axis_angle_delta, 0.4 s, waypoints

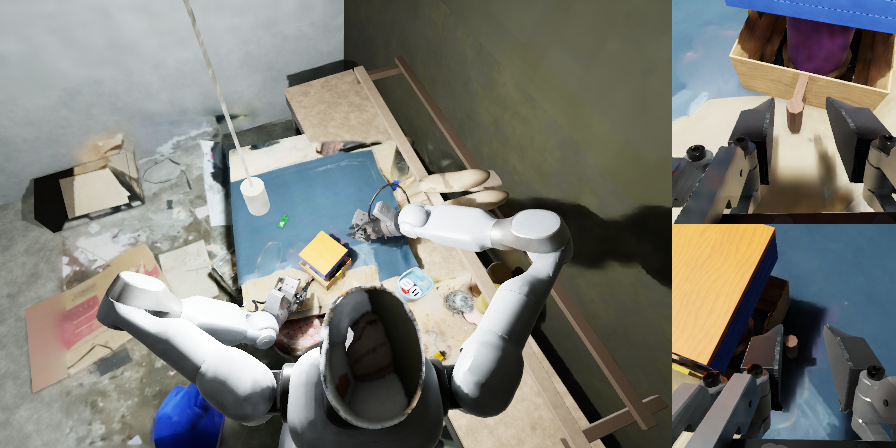R 550 -6 172, 29 61 -73, 92 -38 5, 27. L 397 161 95, 71 -35 -62, -44 -90 0, 34. Camera -86 40 1342, 50 0 -87, -3 -100 -2

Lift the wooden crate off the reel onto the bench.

right position: 0.0 -0.2 -6.2; rotation: -0.79 0.27 -0.54 0.2; gripper: 2.6
left position: -0.8 0.8 -4.3; rotation: -0.52 -0.72 0.45 9.0; gripper: 3.3
